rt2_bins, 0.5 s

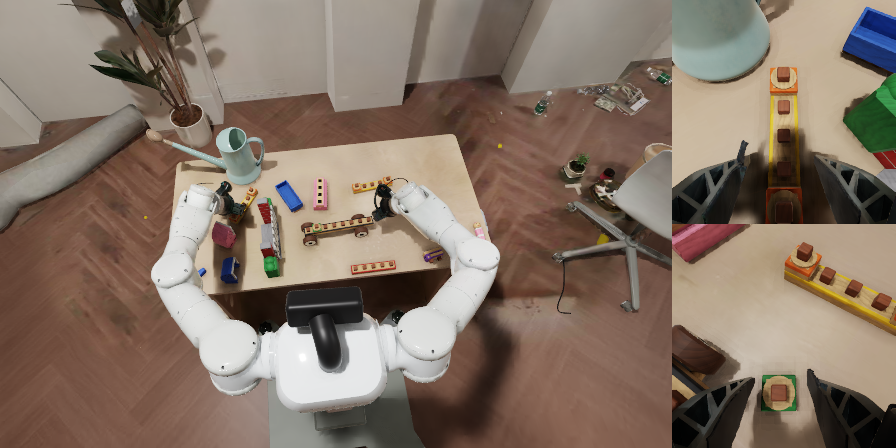R 566 -206 47, 37 33 -87, 66 -75 0, 41. L 616 331 62, 44 -25 -86, -48 -88 0, 51. Camera -138 -21 1304, 46 -1 -89, -6 -100 -2

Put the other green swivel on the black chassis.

0 128 128 110 128 127 127 128 128 128 128 128 128 128 95
